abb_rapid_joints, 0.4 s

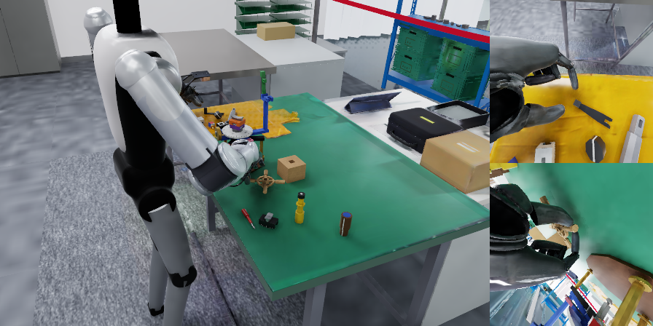R joints -33 -29 69 -84 71 19 -6, 353 -150 20, 30 -15 -94, 50 86 2, 11, tips 61 135 57, 40 126 139, 26 99 68, 2 107 72, -20 113 68. L joints -12 15 22 -69 -23 -6 26, 425 513 58, 55 -33 -76, -52 -85 0, 35, tips 52 -123 93, 5 -135 149, -8 -97 68, -29 -99 69, -49 -97 67. Camera -161 -1176 768, 38 77 -51, 90 -44 0
T_ROB_R: MoveAbsJ [-33.5,-29.1,68.9,-84.2,70.5,18.7,-5.9], vmax, fine, tool0;
T_ROB_R: g_MoveTo 11.3;
T_ROB_R: Set_thumb [61.2,135.1,56.8];
T_ROB_R: Set_index [39.6,126.0,139.2];
T_ROB_R: Set_middle [25.9,99.5,68.3];
T_ROB_R: Set_ring [1.6,106.8,71.6];
T_ROB_R: Set_little [-20.5,113.1,67.7];
T_ROB_L: MoveAbsJ [-11.9,14.5,22.4,-68.7,-23.1,-6.1,25.5], vmax, fine, tool0;
T_ROB_L: g_MoveTo 35.0;
T_ROB_L: Set_thumb [52.0,-123.1,92.7];
T_ROB_L: Set_index [5.3,-135.4,149.1];
T_ROB_L: Set_middle [-8.4,-96.6,67.7];
T_ROB_L: Set_ring [-29.4,-99.3,69.3];
T_ROB_L: Set_little [-49.2,-97.3,67.4];

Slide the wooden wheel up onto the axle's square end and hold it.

T_ROB_R: MoveAbsJ [-33.4,-28.9,68.9,-83.6,70.6,18.3,-5.9], vmax, fine, tool0;
T_ROB_R: g_MoveTo 0.0;
T_ROB_R: Set_thumb [61.3,135.1,56.9];
T_ROB_R: Set_middle [25.9,99.4,68.5];
T_ROB_R: Set_ring [1.6,106.9,71.4];
T_ROB_L: g_MoveTo 33.3;
T_ROB_L: Set_thumb [52.1,-123.0,92.9];
T_ROB_L: Set_index [5.2,-136.0,149.3];
T_ROB_L: Set_little [-49.2,-97.4,67.3];
